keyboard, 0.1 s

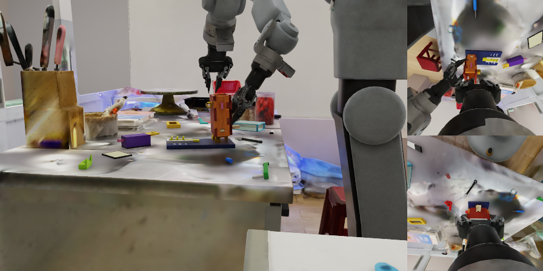R 79 162 1156, -52 85 -7, 14 0 -99, 87. L 26 67 1126, -7 77 64, -99 2 -13, 19. Camera 236, 0 18 98, 100 0 0

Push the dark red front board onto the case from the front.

R> x41 L> d1 w1 q3 l1 z42
